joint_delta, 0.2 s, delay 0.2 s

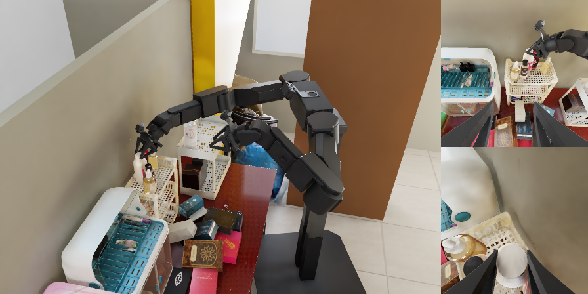R joints -84 -5 80 -25 -78 11 35, 737 78 463, 62 52 -58, 64 -77 0, 33. L joints 80 -73 -56 127 88 33 -51, 437 272 635, 85 -32 -42, -35 -94 0, 46. Camera 552 1504 1459, -9 -82 -56, -99 11 0

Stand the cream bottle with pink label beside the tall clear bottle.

R417460474582474534563489 L500500500500500500500501
